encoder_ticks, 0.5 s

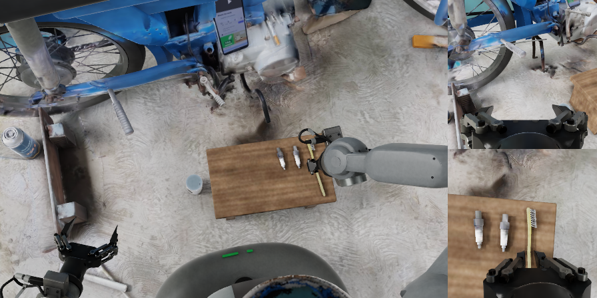R joints 29 38 -102 107 131 -17 41, 402 -245 190, 21 1 -98, 10 -99 1, 15. L joints 110 -78 -73 -136 -10 34 47, 299 327 372, 76 -23 -61, -33 -94 -5, 97. Camera 116 55 1483, 27 -4 -96, -14 -99 0
2377,2477,890,3266,3535,1853,2519,15,3298,1159,1213,503,1939,2431,2584,97

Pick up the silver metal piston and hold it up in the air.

2457,2377,936,3345,3592,1776,2472,49,3099,1494,1562,627,2035,2501,2592,85
